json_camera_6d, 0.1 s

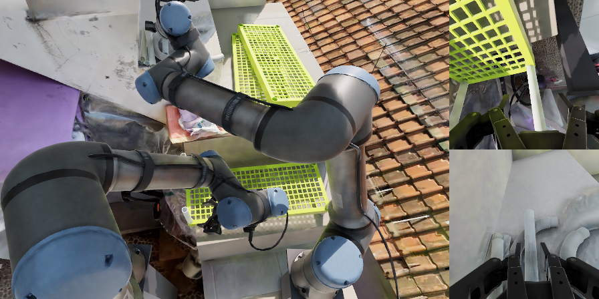R -206 -410 904, -29 -31 90, 95 0 30, 29. L -75 222 886, -69 28 66, -18 82 -54, 70. Camera 1019, 0 -57 -82
{"right": {"position": [-0.206, -0.410, 0.904], "rotation": [0.094, -0.949, -0.300, 0.953, -0.002, 0.304], "gripper": 0.029}, "left": {"position": [-0.075, 0.222, 0.886], "rotation": [0.696, 0.498, 0.518, -0.184, 0.820, -0.541], "gripper": 0.070}}

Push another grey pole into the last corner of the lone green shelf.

{"right": {"position": [-0.206, -0.409, 0.908], "rotation": [0.093, -0.950, -0.299, 0.953, -0.002, 0.303], "gripper": 0.029}, "left": {"position": [-0.075, 0.222, 0.886], "rotation": [0.694, 0.500, 0.518, -0.185, 0.820, -0.542], "gripper": 0.070}}
